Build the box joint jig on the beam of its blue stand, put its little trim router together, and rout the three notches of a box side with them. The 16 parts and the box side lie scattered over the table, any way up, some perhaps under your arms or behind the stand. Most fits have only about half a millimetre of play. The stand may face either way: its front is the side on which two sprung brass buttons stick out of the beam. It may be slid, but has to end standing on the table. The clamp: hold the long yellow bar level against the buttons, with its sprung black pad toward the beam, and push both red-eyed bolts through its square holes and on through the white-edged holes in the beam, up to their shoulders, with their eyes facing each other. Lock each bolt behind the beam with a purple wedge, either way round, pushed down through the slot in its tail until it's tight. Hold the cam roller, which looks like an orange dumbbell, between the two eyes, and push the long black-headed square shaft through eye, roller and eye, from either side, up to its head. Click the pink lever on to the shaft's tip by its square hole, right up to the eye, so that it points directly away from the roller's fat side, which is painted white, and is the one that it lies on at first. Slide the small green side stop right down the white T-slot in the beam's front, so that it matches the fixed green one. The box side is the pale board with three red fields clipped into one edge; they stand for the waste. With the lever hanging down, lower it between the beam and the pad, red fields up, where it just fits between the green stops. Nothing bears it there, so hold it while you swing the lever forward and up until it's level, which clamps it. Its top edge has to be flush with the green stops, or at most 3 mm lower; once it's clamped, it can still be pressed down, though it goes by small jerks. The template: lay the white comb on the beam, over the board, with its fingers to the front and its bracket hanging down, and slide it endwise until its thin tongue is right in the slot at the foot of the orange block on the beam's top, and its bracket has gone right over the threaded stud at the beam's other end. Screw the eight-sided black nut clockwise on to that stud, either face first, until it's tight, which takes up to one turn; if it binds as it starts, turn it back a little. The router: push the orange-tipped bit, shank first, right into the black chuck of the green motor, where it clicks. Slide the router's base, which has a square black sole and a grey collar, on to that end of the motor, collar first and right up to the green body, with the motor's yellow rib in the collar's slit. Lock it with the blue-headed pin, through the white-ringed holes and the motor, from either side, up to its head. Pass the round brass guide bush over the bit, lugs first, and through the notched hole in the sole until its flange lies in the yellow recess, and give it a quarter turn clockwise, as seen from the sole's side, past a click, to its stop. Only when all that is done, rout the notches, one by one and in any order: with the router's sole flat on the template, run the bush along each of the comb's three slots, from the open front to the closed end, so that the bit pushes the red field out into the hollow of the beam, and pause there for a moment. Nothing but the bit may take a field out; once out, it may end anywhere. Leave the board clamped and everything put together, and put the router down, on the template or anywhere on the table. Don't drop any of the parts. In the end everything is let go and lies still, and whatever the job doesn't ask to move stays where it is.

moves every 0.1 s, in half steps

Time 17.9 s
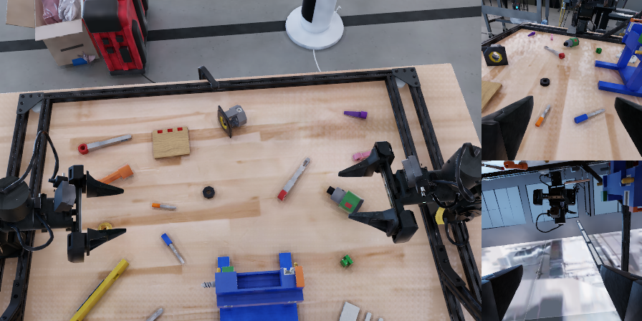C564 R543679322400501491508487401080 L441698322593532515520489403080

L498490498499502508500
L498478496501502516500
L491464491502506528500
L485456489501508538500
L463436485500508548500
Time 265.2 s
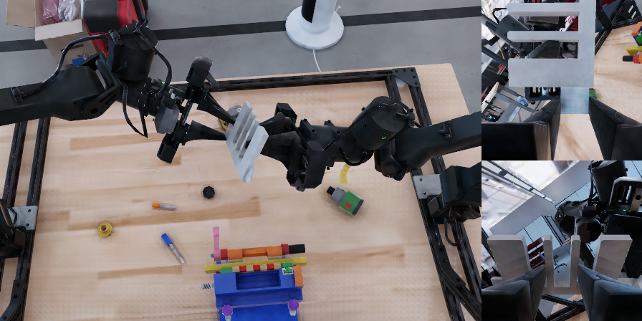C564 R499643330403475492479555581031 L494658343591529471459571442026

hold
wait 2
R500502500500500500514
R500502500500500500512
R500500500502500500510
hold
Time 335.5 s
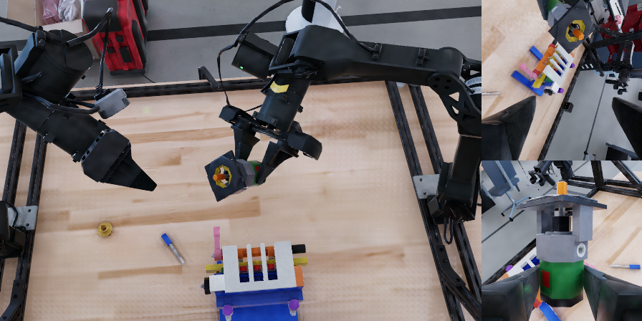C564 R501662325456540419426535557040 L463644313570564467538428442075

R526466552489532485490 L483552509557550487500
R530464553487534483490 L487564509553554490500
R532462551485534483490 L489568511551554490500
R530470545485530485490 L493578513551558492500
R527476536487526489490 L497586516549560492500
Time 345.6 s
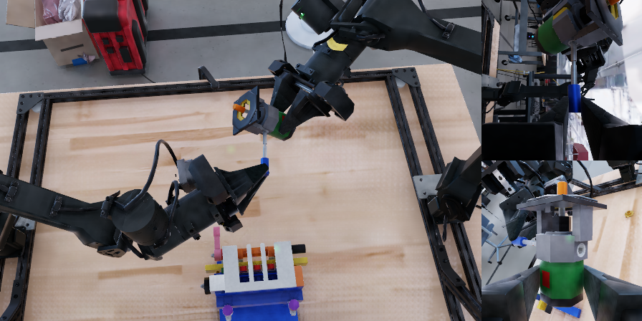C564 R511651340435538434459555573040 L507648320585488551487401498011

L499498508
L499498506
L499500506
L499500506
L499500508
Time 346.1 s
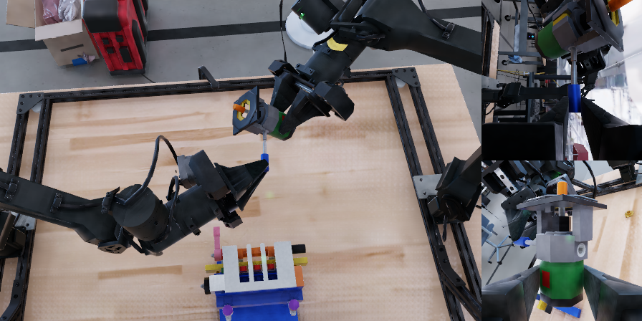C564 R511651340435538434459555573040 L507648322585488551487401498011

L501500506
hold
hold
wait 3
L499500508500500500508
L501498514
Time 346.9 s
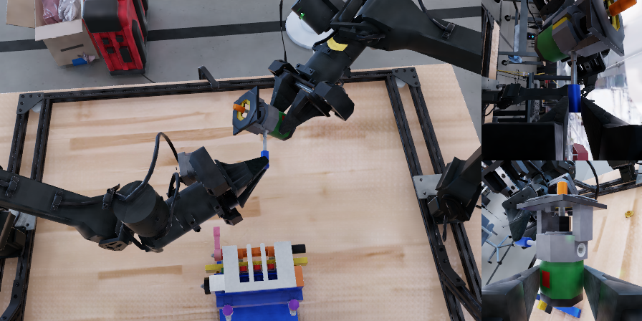C564 R511651340435538434459555573040 L508648323585488551487401498012

L501500514
L499500514
L499500516
L499500516
L501498516
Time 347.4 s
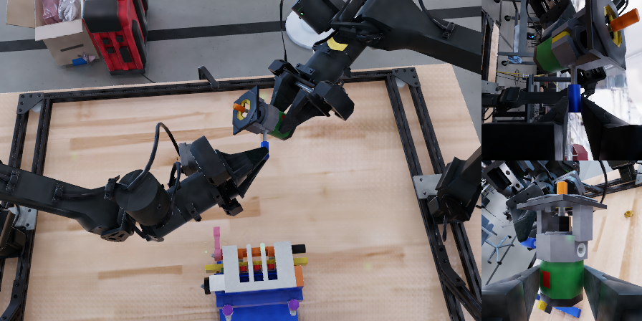C564 R511651340435538434459555573040 L508648327585488551487401498012

L501500516
L499498514500500500508
L499500510
L499500508
L499500508
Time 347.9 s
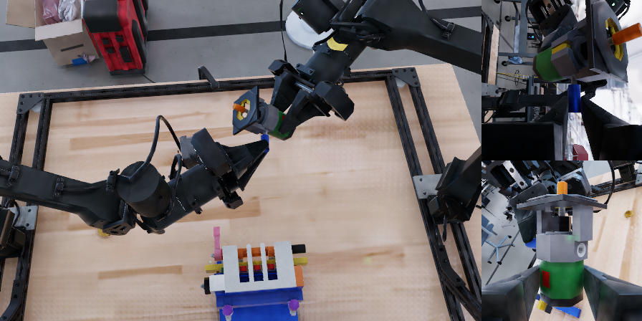C564 R511651340435538434459555573040 L508647330585488551487401499012

L499498510
L499500510
L499500508
L499500508
L501500510
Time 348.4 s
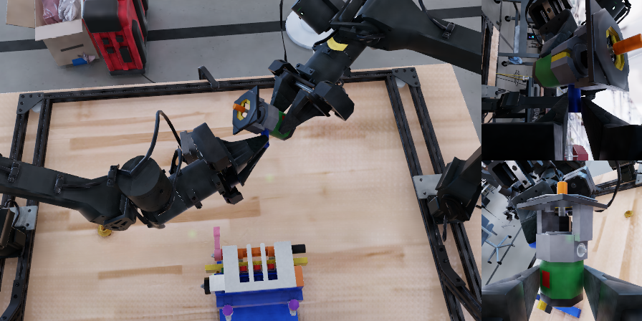C564 R511651341435538434459555573040 L508647332585488551487401499012

L499498510
L499498506
L500500504
L500502504
L498500504
L498498504
hold
L500500504
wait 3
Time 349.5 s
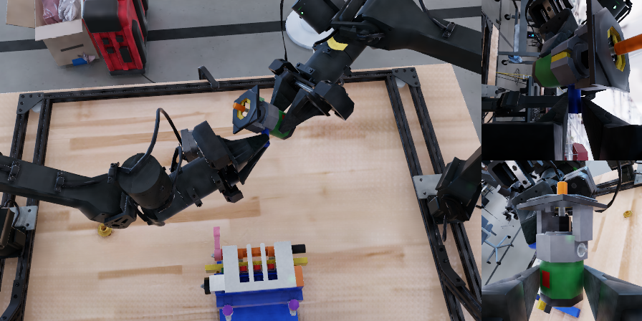C564 R511651341435538435459554573040 L508647332586488550487401499012

L500500500500500500524
L500498500500500500524
L500502496500502500515
hold
L500502496
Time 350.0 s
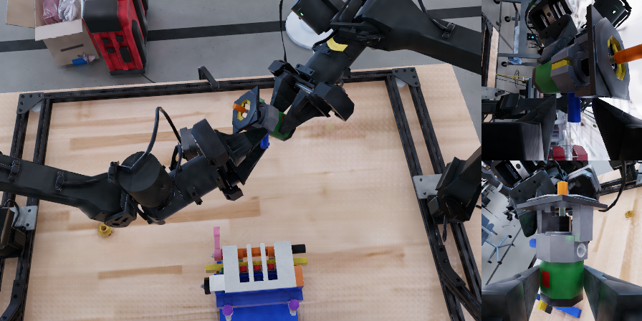C564 R511651340435538434458555573040 L508647334585488551487401499035

hold
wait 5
L485500491
L472504478
L450520470493506507500
L434534470489508517500
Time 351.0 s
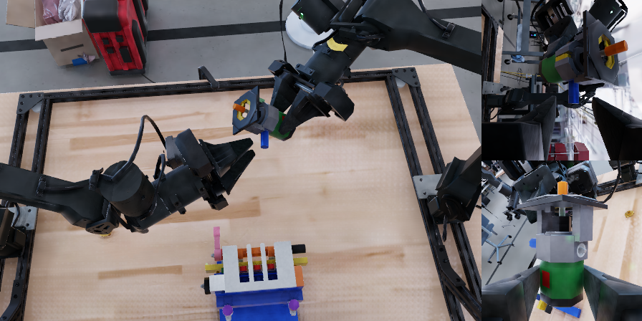C564 R511651340435538434459555573040 L500650329587492549491400501035

L419566483473512536500
L412592497460514549500
L403604502455512558500
L400602502459508561500
R499506492498496500490 L394596495463504561500
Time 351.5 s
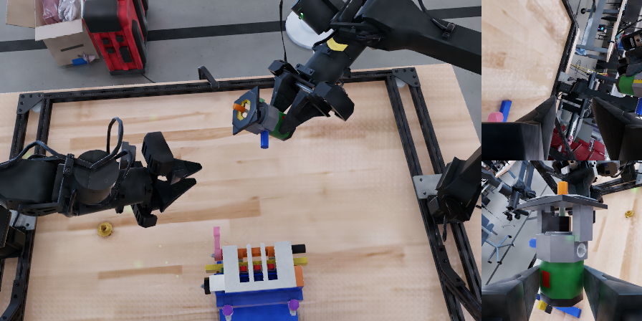C564 R511651340435538434459555573040 L479669328584540536531409529035

R499510484498494498490 L390590493463500561500
R498518472496490498490 L390590491465496559500
R499522466496488498490 L392592491467492559500
R500528454494484498490 L393592487469490560500
R503532446494482498490 L391590487471490562500
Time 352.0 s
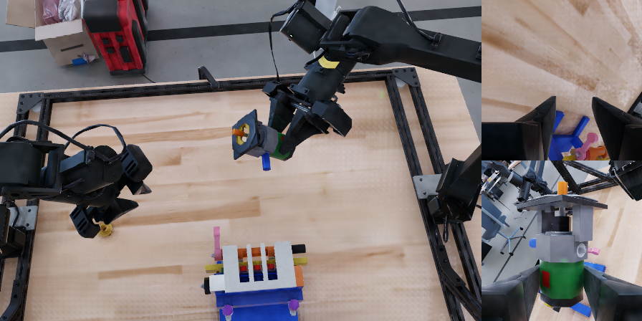C564 R511656333442537428454558567040 L451692325549585520567449554035

R505536442494480498490 L385582482471486564500
R507536442494480496490 L378574476469484564500
R508528451494482498490 L400566476474486552500
R510526457496486498490 L423562482479488540500
R509518469496490498490 L461554491490494521500
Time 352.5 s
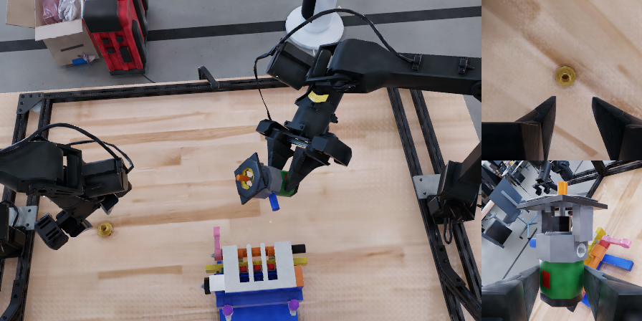C564 R513664319456535417445562555040 L424711320500600500573499569035

R506514478498492498490 L486546497498498506500
R503506490 L500526500
R500502496 L500510500
hold
hold
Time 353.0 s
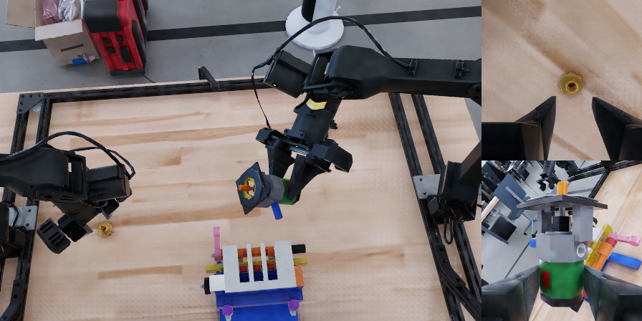C564 R513665317458534416444563553040 L423715320500600500572500569035

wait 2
L500506502
L500512500
L500524500498498502500
L500532500
L500534500
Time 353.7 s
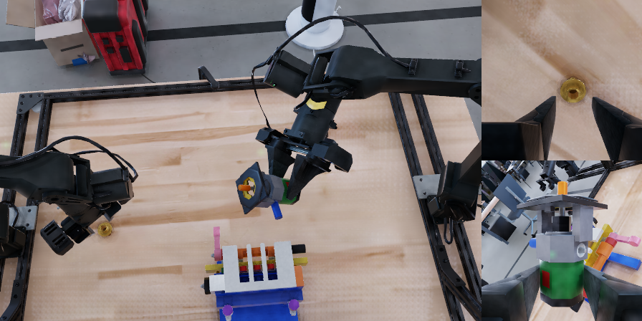C564 R513665317458534416444563553040 L423719320499600500572501570035

L500532500
L500526500
L500520500
L502510500
L502504500
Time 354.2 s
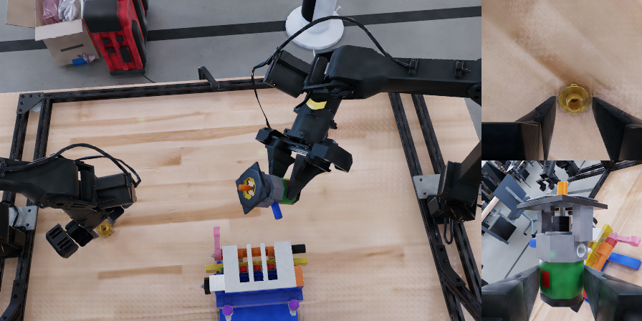C564 R513665317458534416444563553040 L423725320499600500572501570035

hold
hold
L498500498500500500466
L498500500500500500466
L502500500500500500479
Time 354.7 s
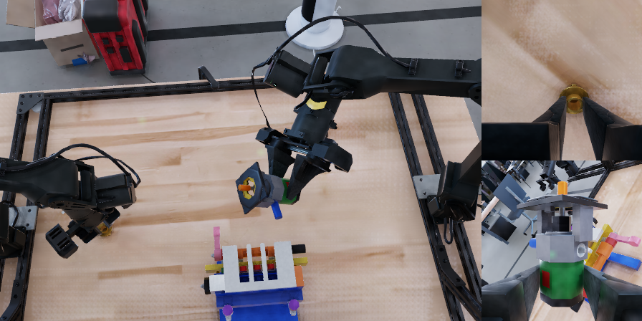C564 R513665317458534416444563553040 L423725320499600500572501570016

L500500500500500500486
L500500500500500500486
L500500500500500500486
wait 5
L500482500
L502464500
L520442500502504494490
L538430499503508486490
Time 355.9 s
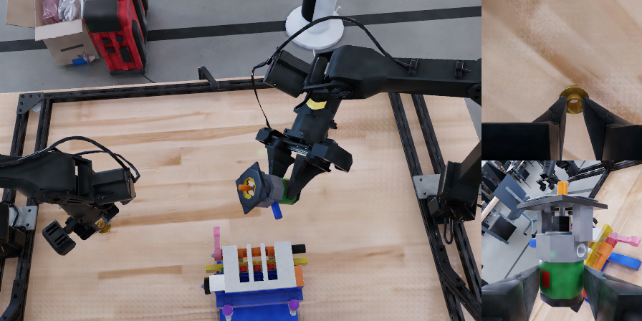C564 R513665317458534416444563553040 L426717320501600500573499569015

L566416498506512476490
L587408495508514471490
L595402492513518465490
L593402492513518465490
L593402492515518465490
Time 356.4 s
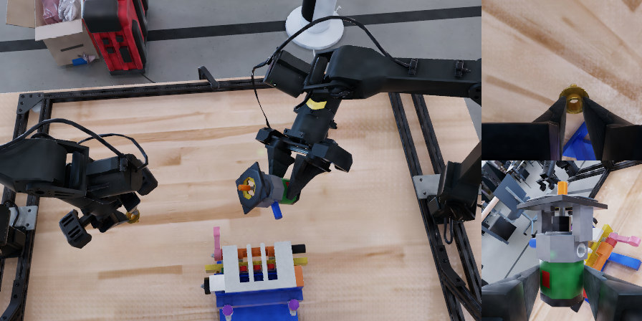C564 R513665317458534416444563553040 L447694318528596507578474557015

L593400492519518465490
L591398492521518466490
L587398491521518466490
L587396489519518463490
L585394487519516463490
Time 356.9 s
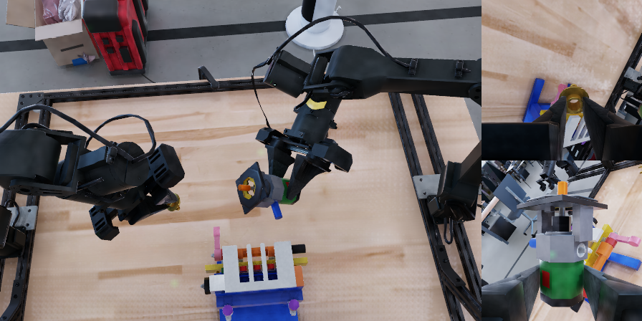C564 R513665317458534416444563553040 L470670316557581515572442538015

L583392487519516461490
L581392489519516459490
L573408492515512463490
L565426495513508469490
L552470500507504485490
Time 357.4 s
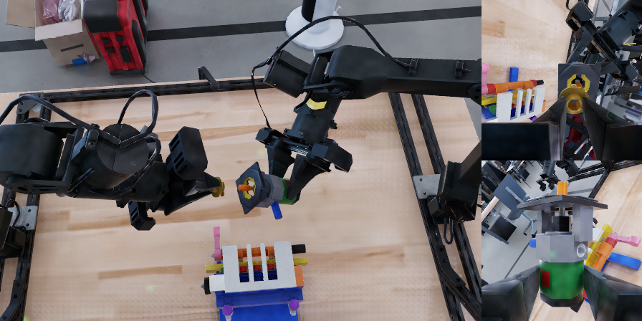C564 R513665317458534416444563553040 L489649313579559516555419522015

L542506506502502494490
L522514504
L508506503
L500496500
L500496502
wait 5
L500502500502500502490
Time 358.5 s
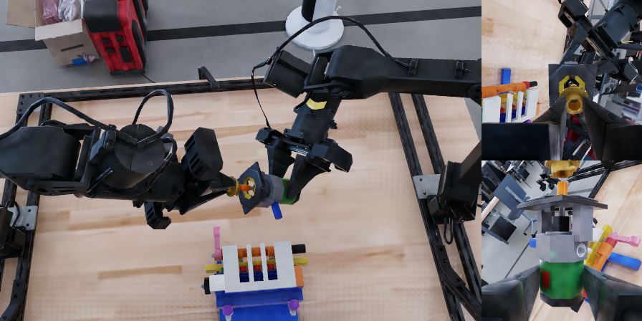C564 R513665317458534416444563553040 L493650314580557516554419521015

L502502498
L502502498
hold
L504504500
L506504501
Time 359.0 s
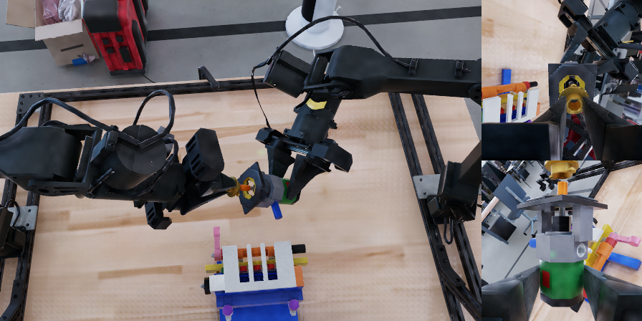C564 R513665317458534416444563553040 L494650314580558516555419520015

L506506502
L506506501
L506506501
L506504501
L506502501
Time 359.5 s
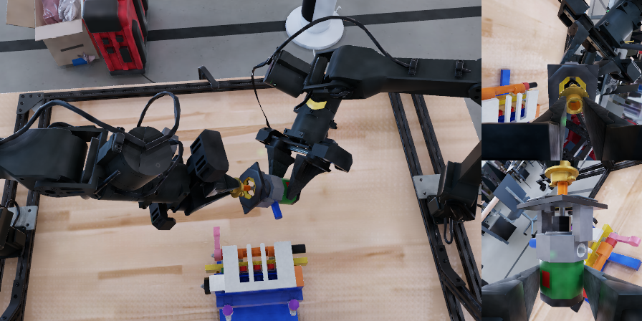C564 R513665317458534416444563553040 L495651314580558517555419520015

L506504502
L508506501
L510506501
L510508503
L510506505
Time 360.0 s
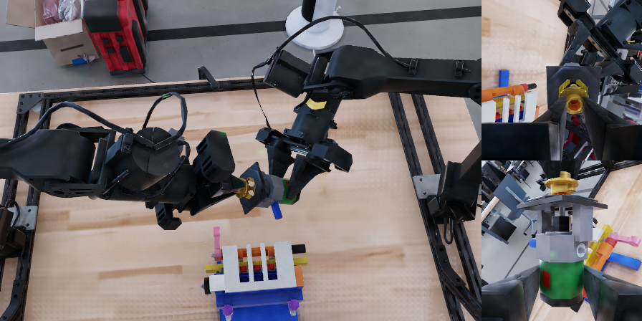C564 R513665317458534416444563553040 L497653314580558517555419520015

L508506503
L506504501
L506504501
L506504502
L504506502
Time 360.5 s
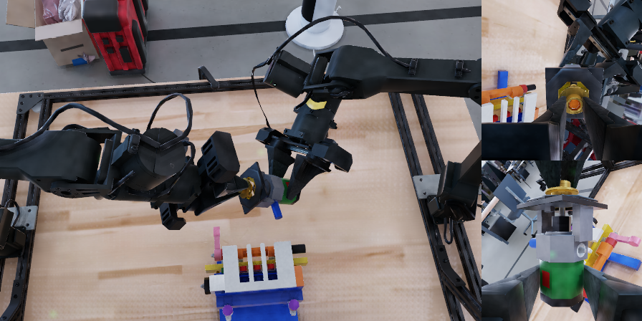C564 R513665317458534416444563553040 L498654315580558517555419520016

L504504500
L504502500
hold
hold
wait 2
L502502500502500500506
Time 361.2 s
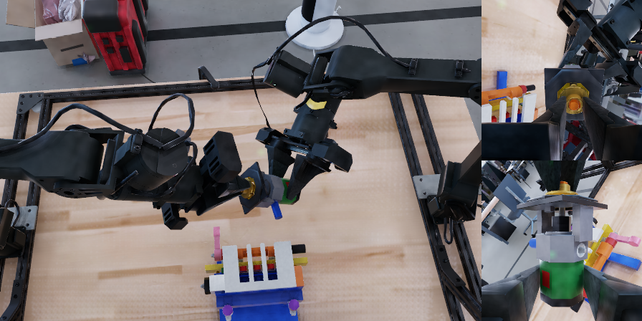C564 R513665317458534416444563553040 L499654315580558517555419520016

L502504500
L504506500
L506504502
L506504502
L506502501
